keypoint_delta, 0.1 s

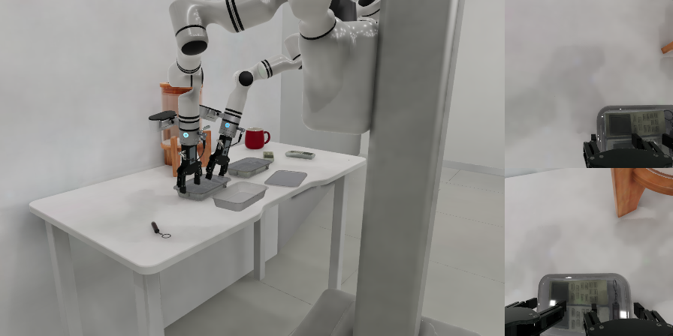R -121 387 1221, -28 94 -17, 47 29 83, 62. L -187 381 1112, -4 99 14, 49 -10 86, 62. Camera 425, 0 28 96, 100 0 0

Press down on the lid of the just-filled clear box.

R500501501500502502501501502 L500501500498501496503499504
